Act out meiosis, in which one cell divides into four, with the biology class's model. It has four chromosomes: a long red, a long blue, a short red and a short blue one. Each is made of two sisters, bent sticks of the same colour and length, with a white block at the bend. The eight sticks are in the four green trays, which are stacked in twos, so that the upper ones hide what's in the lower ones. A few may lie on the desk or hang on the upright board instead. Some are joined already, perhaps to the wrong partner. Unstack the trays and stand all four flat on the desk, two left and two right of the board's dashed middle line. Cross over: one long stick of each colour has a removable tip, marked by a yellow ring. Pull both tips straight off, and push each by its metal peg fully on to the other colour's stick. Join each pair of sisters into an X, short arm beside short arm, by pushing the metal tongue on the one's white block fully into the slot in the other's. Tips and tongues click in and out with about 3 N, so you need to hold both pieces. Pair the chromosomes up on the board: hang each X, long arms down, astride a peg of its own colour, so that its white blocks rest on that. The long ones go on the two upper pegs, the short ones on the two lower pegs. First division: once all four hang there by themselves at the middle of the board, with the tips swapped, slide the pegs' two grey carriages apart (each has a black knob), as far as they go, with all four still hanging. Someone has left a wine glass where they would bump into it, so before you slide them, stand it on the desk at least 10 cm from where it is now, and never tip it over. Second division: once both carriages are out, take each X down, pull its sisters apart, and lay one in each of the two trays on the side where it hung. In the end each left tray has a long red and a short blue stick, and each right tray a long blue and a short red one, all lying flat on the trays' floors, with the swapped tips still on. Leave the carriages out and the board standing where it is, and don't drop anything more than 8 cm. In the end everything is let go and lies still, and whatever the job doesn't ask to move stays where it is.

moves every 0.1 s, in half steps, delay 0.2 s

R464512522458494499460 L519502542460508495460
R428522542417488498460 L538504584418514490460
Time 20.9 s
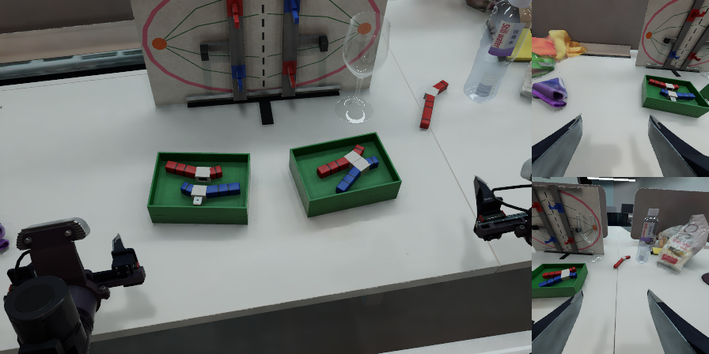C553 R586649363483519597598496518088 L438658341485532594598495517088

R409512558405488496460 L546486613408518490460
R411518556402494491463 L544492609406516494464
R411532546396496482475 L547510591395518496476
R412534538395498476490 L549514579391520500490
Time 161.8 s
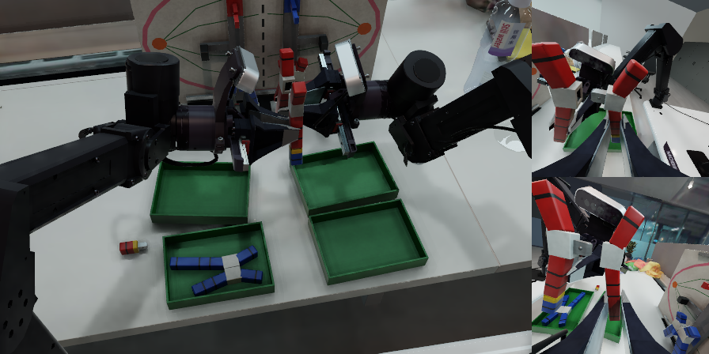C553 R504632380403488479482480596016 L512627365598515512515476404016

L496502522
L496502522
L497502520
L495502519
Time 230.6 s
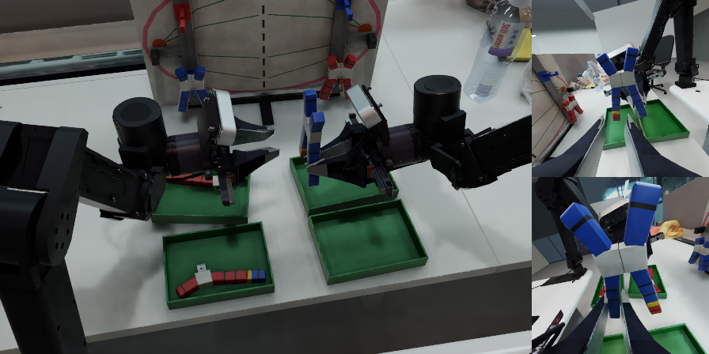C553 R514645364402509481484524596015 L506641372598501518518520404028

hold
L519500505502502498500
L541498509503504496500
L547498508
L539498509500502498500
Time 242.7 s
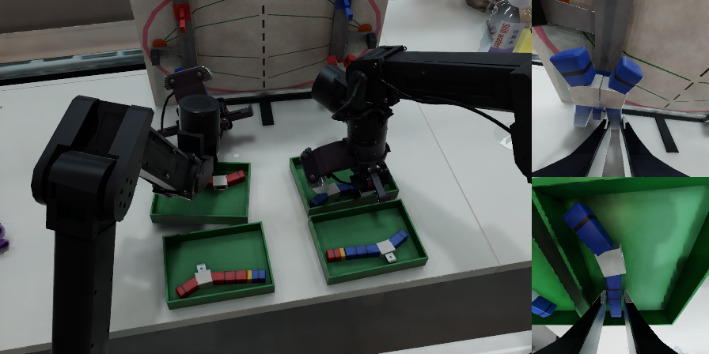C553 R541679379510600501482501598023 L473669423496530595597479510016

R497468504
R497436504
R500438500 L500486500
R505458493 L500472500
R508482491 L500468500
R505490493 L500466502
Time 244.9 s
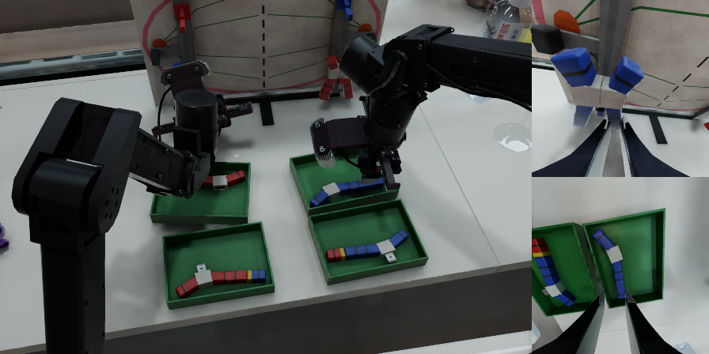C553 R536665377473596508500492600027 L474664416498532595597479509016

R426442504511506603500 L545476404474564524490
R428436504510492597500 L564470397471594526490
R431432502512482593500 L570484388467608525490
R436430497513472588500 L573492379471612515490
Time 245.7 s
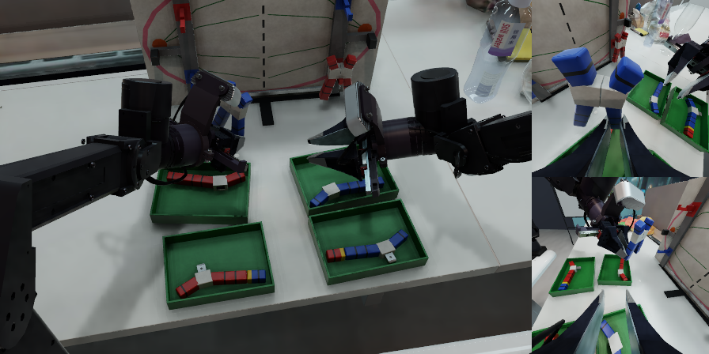C553 R514648374401517499497490599027 L494651378572551547561486422016

R479470490514476523500 L550476409500564464490
R489484494509488510500 L528488444498538475490
R494494497503496505500 L516498466494520487490
L507504483493508495490
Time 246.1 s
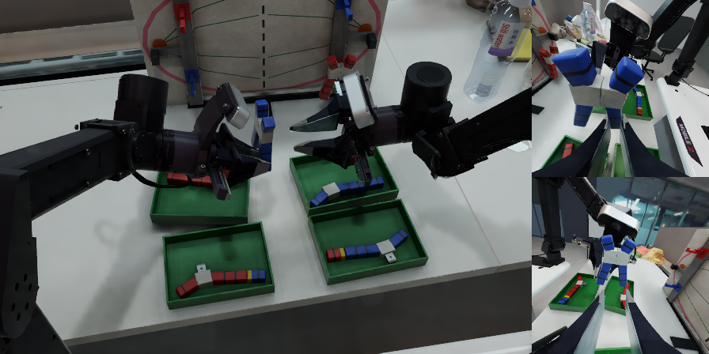C553 R509641373402501482482480596027 L503645363593535512520481404016

L506504489493506495490
L504504490493506495490
L504504490492504497490
L503504492492504497490
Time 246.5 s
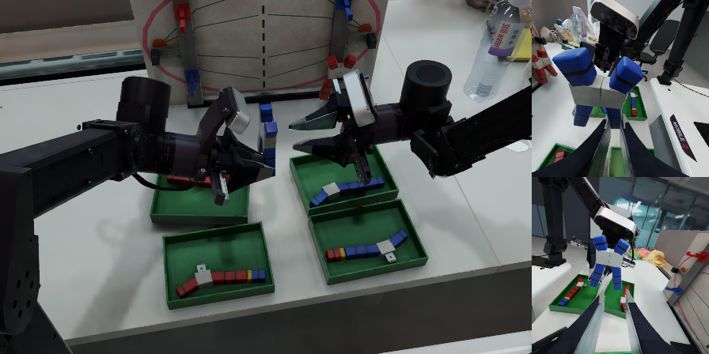C553 R509641373402501482482480596027 L504645362593534511518480404016

L503504492492504497490
L503502492494504497490
L501502494
hold
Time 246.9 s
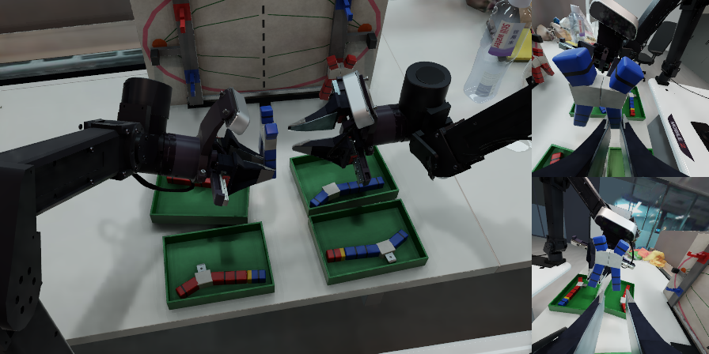C553 R509641373402500482482479596027 L504645361594533509517478404016

hold
hold
hold
hold
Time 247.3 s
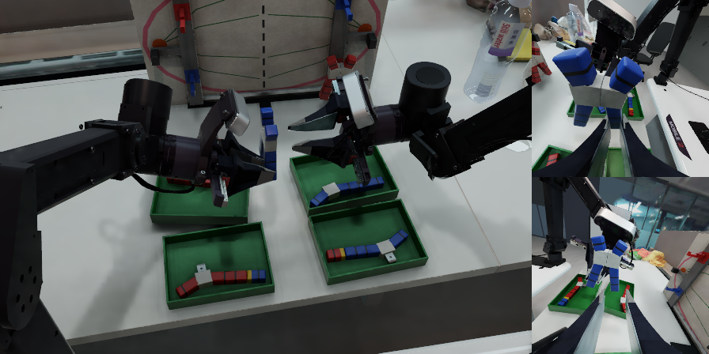C553 R509641373402500482482479596027 L504645361594533508516477404016

R483502495498498502500
R464506488497498504500
R455502488
R461496493
R466494498
R468498497
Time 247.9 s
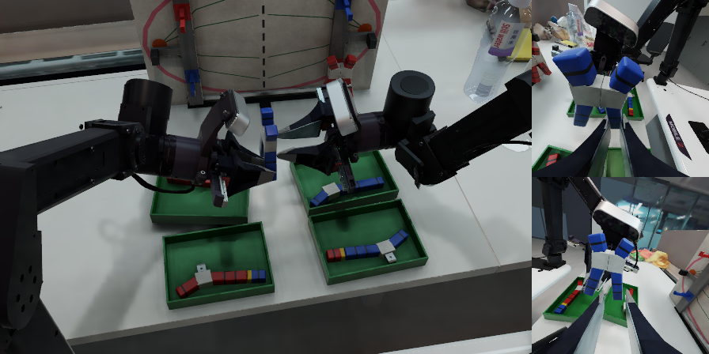C553 R502642371402499481481480596027 L504645361594533508516477404016

R480500499
R493500503
R499498504500500500472
R499498504500500500472
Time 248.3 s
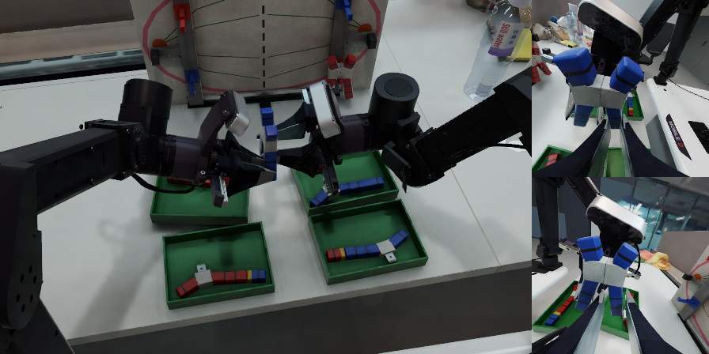C553 R498642370402499481481480596027 L504645361594533508516477404016

R500500500498498500485
R502500500498500500485
R502500500500500500485
hold
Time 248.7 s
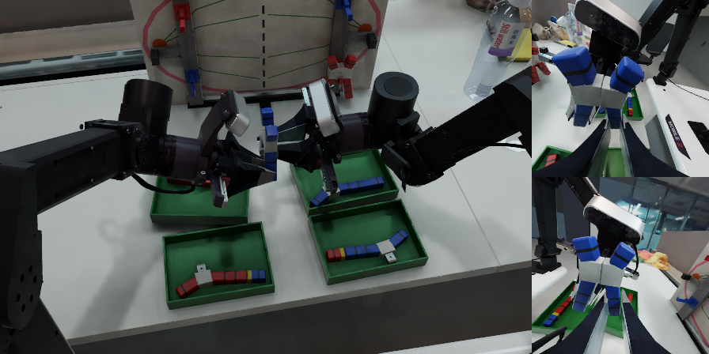C553 R497642370402499481482481596016 L504645361594533508516477404016

hold
R498500510
R497500520
R495500528
R496500536
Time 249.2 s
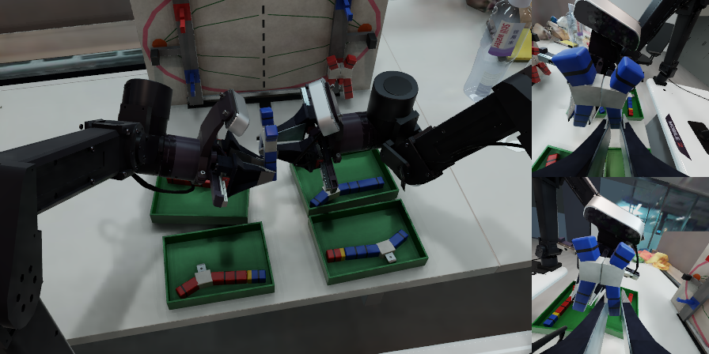C553 R497642371402498479480480596016 L504645361594533508516477404016

R493500539
R491500539
R495500528
R497500516
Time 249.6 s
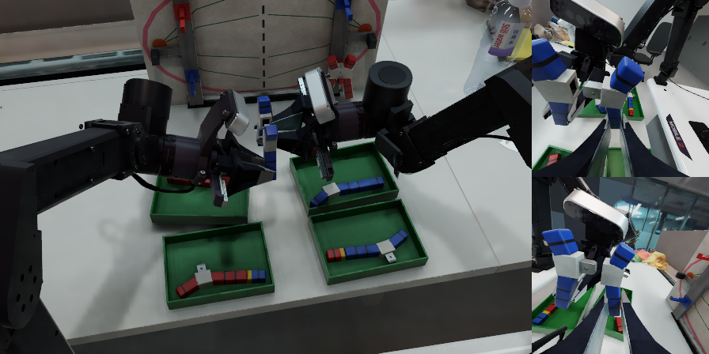C553 R496642378402499481482480596016 L504645361594533508516477404016

R499498506
R499498504
hold
hold
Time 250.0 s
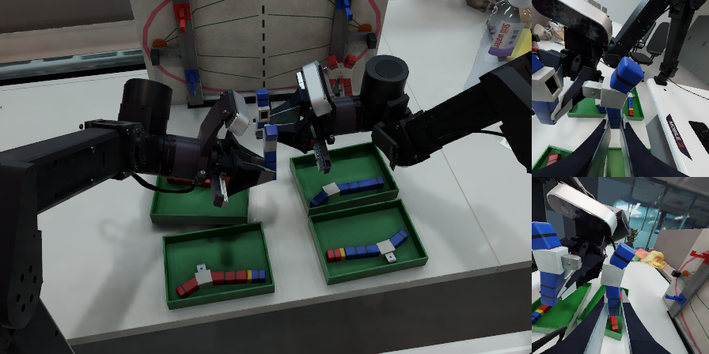C553 R496642380402499481482481596016 L504645361594533508516477404016

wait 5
L462500498500496500490
L424500495500492500490
L389498507500478500490
L377498518500470498490
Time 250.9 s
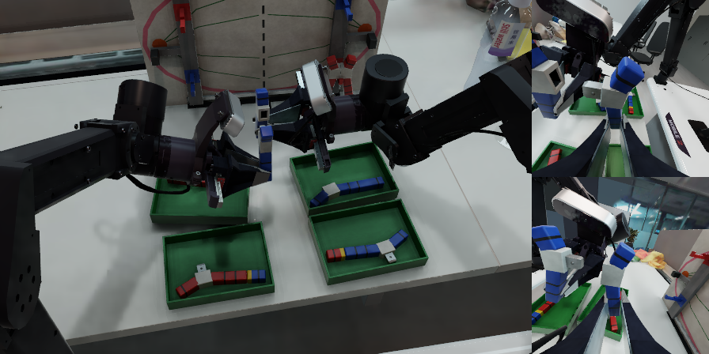C553 R496642380402499481482481596016 L497645361594533511519477405016

R525504498494502497490 L372496525502464498490
R551508499489506492490 L372500523500460498490
R533522475470516473490 L385498521500464498490
R497534449457526454490 L397498521500468498490
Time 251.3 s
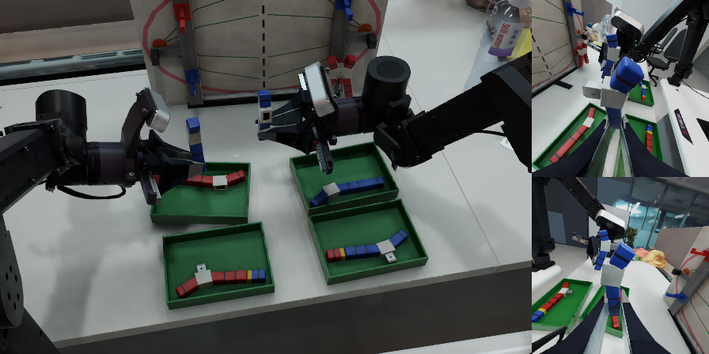C553 R500644380401500483483486598016 L472645366588533534542477412016

R471552430457528432490 L435498513500480498490
R475566431462528416490 L466498506500490498490
R483570432474520400490 L489498502
R488572429484512392490 L498498502
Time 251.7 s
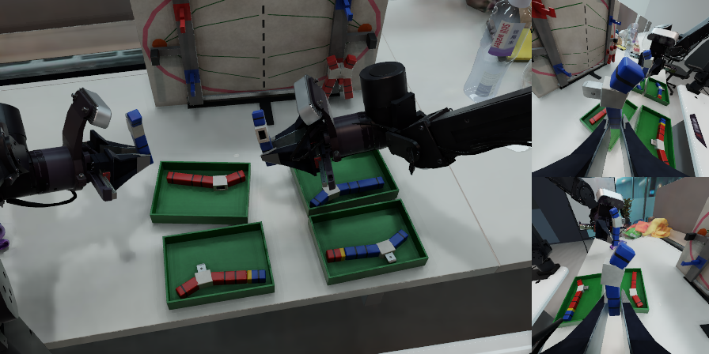C553 R497650369406534494499515599016 L458645369582533547555478420016

R495572424498498382490
R501576423507488377490
R510572429516478381490
R515560434519470390490
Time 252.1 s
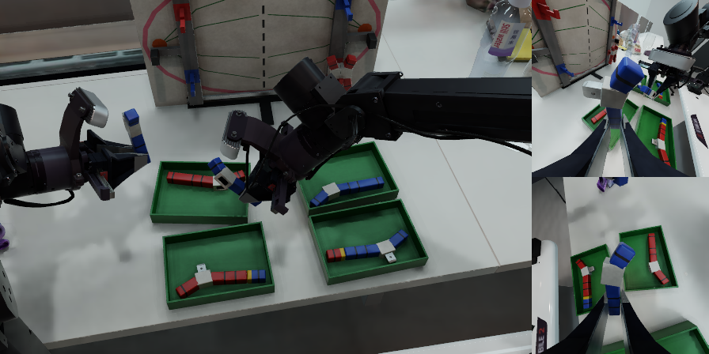C553 R490661356450587494511513599015 L458645369582533547555478420016

R524538457515476421490
R529520474508484451490
R523502498504494476490
R514498502504496490490
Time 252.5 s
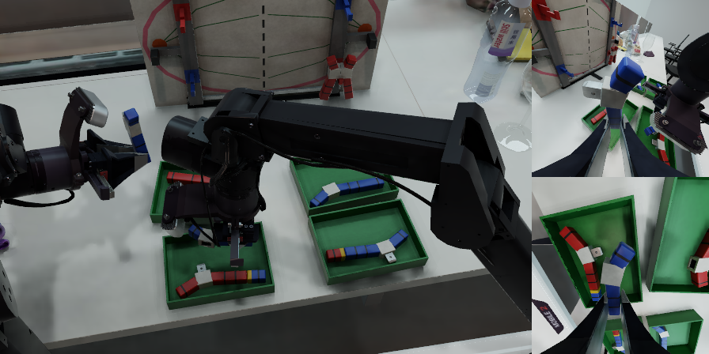C553 R490670346500600499499501600015 L458645369582533547555478420016

R513498498
R509498497
R506494499
R504494499
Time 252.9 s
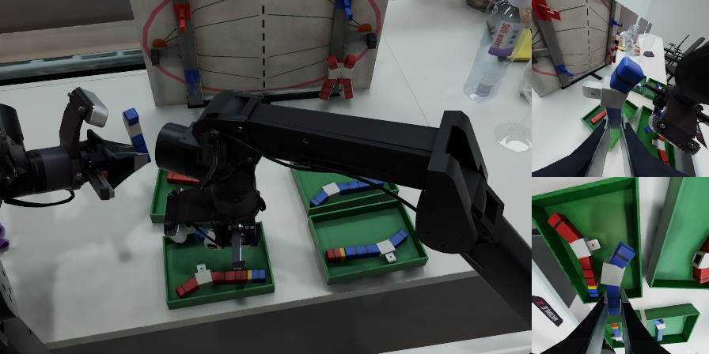C553 R491671347504600500498500600015 L458645369582533547555477420016

R504494499
R502496498
hold
hold
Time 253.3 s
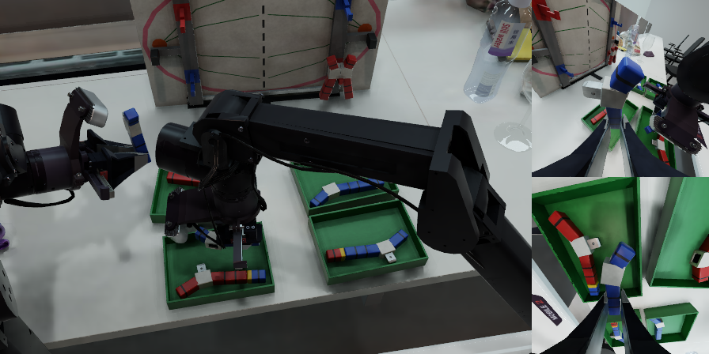C553 R491670347503600501497499600015 L458645369582533547555477420016

hold
R500520502498494500490
R495542503498488500490
R493550505500492502490
R493548503
R495536503
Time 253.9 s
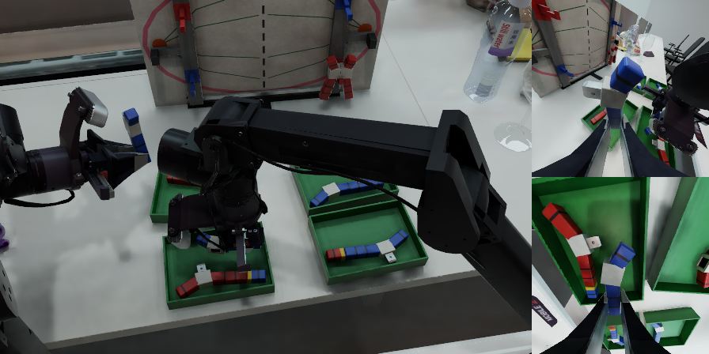C553 R492676347504600501492499600015 L458645369582533547555477420016

R495524503
R497518504
R500512502
R500510502
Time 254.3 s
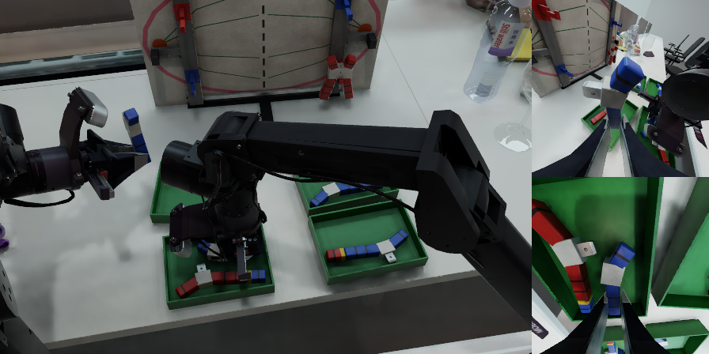C553 R491679347503600501492499600015 L458645369582533547555477420016

R500510500
R500508500
R500508502
R500508500
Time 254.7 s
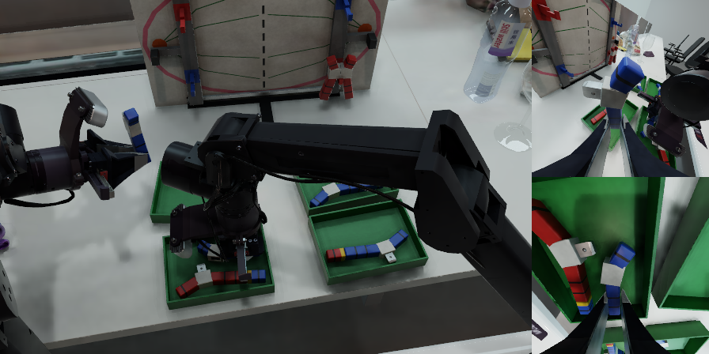C553 R491679347503600501492499600015 L458645369582533547555477420016

R500506500
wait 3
R498502498498500500514
R498502498498500500508
R500500498500500500505
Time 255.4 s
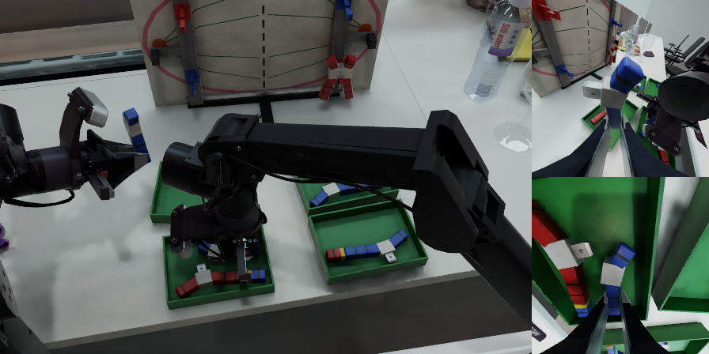C553 R491680347503600501493499600017 L458645369582533547555477420016

hold
hold
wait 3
R503466507
R505432509504502503500
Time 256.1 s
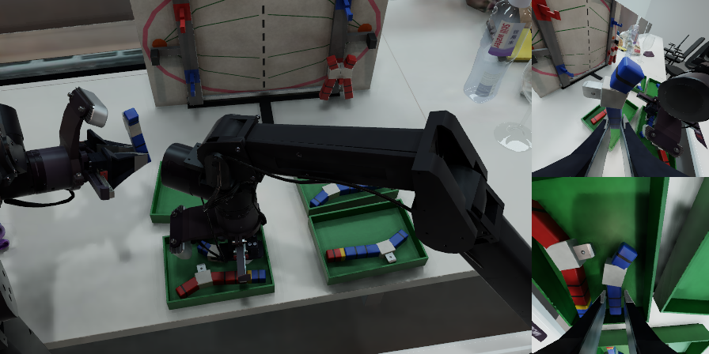C553 R491680347503600500492500600023 L458645369582533547555477420016

R527424541516516515506
R551434572528530525506
R561448606542544538500
R561458620549550543500
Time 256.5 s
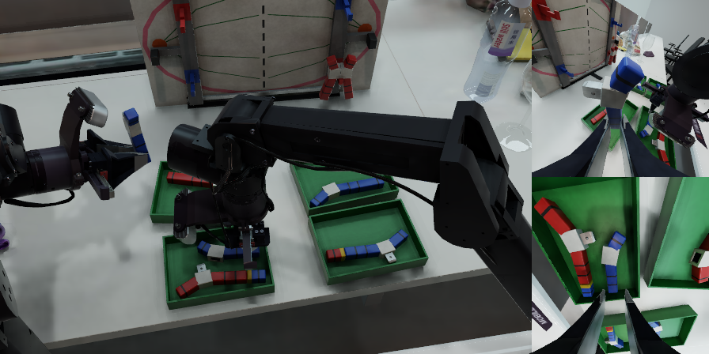C553 R497669352497600508500492600028 L458645369582533547555477420016

R556464621551554547500
R554468623550554549500
R558474624550556549500 L504522503480506531490
R560478624552556550500 L508544503463514561490
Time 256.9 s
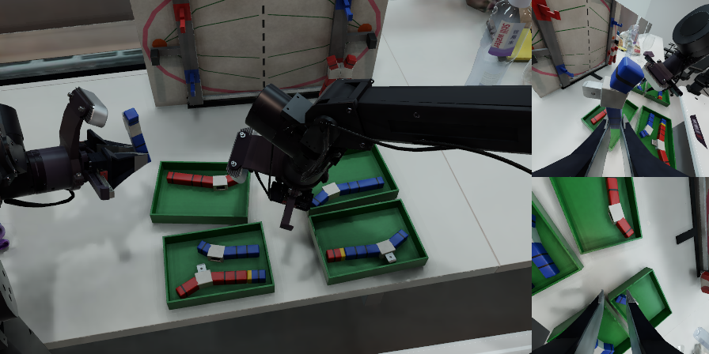C553 R512665374481589541537468587028 L458645369582533547555477420016

R560486624552558550500 L509562495455522586490
R562488624554558552500 L504570489456528594490
R564494625556558552500 L500566490461536599490
R566502623556558552500 L496564489464540601490
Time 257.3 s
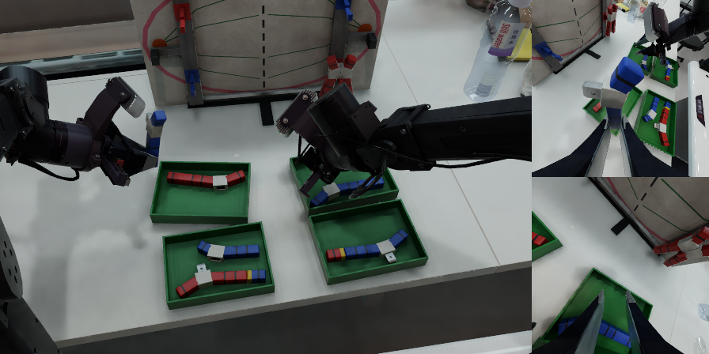C553 R527667398482563576577461550028 L461654371558579521551485415016

R557502605549550547500 L491560490472548605490
R548494589544540542500 L487554492476554607490
R525486555530524527500 L483544495483552599490
R511482528517512517500 L481534495489548587490
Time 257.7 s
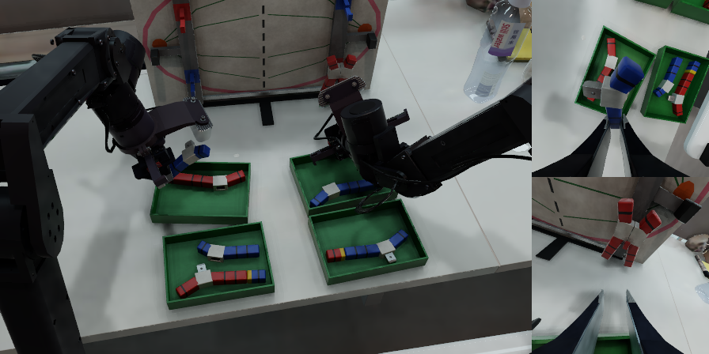C553 R539671415495538593595473516028 L463666371502600496526495404016

R500482514510506510500 L478514498494532558490
R499488508505502505500 L477500502498518534490
R499490506 L481492503501506516490
R499490506 L484492501500504512490
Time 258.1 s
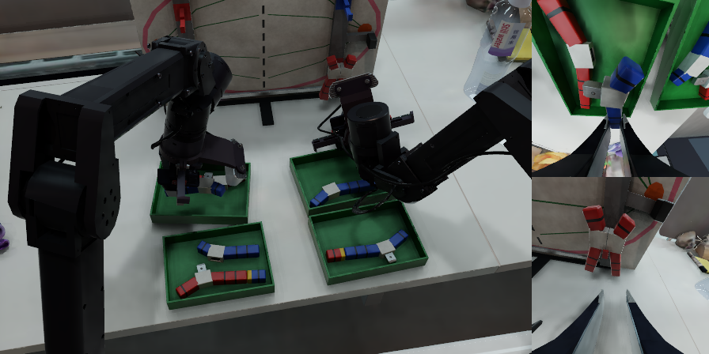C553 R539670417496533594596476512028 L462670370472596495509497400016

R499490506 L488494500500502510490
R499492506 L488494498501502508490
R499494504 L488494498501502508490
R500496502 L492494499499502506490
